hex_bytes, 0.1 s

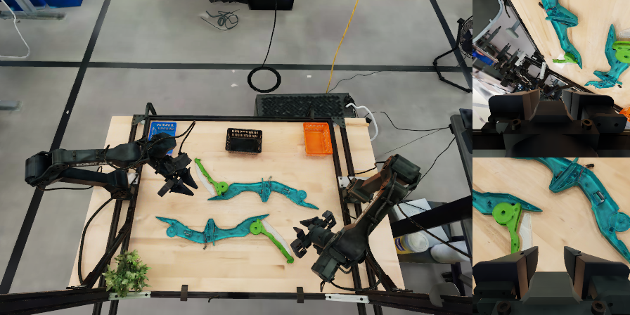R 225 910 153, -43 78 45, 77 6 63, 28. L -145 842 263, 74 42 -52, 25 55 80, 32. Camera 1035, 1 91 42, 100 -1 0

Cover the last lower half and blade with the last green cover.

81A8157FD800800800A33800800800800800800982
